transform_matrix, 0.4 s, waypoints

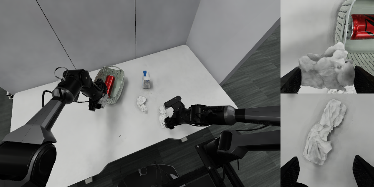R 192 -187 79, 34 9 -94, 21 -98 -2, 67. L 377 105 141, 10 -17 -98, 86 -48 17, 66. Camera 33 39 717, 47 -17 -87, -35 -94 0
right matrix: 0.917 0.212 0.338 0.192 0.193 -0.977 0.089 -0.187 0.349 -0.016 -0.937 0.079; gripper: 0.067
left matrix: 0.498 0.861 0.103 0.377 0.861 -0.478 -0.172 0.105 -0.099 0.175 -0.980 0.141; gripper: 0.066

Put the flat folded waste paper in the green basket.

left matrix: 0.495 0.855 0.156 0.483 0.831 -0.414 -0.372 0.019 -0.254 0.314 -0.915 0.114; gripper: 0.063
